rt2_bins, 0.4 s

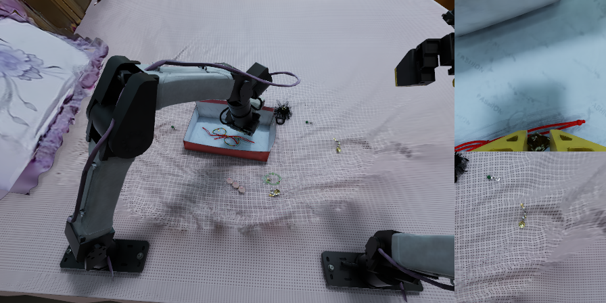R 275 -356 314, 50 -1 -86, 0 -100 1, 94. L 383 -26 46, 27 -15 -95, -45 -90 1, 13. Camera -69 -5 548, 59 6 -81, 6 -100 -3

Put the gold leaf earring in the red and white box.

0 128 128 128 128 128 128 0 132 128 118 127 125 138 255
